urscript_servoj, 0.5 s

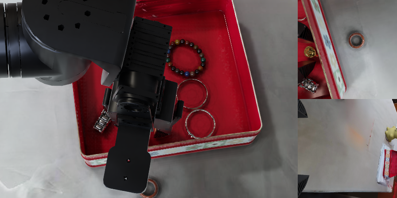R joints 8 -36 -47 -143 8 82 82, 376 -445 174, 77 28 -58, 36 -93 2, 94. L joints 84 152 75 -109 -9 -18 -76, 338 14 16, 0 1 -100, 17 98 1, 34. Camera 145 3 718, 32 0 -95, 0 -100 0
servoj([0.1408, -0.6242, -0.8244, -2.4965, 0.1383, 1.4345, 1.4241]) # right
rq_move(0) # right
servoj([1.4719, 2.6529, 1.3118, -1.9056, -0.1561, -0.3157, -1.3253]) # left
rq_move(162) # left

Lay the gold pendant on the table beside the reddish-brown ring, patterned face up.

servoj([1.4748, 2.6568, 1.3104, -1.9019, -0.1601, -0.3157, -1.3219]) # left
rq_move(171) # left
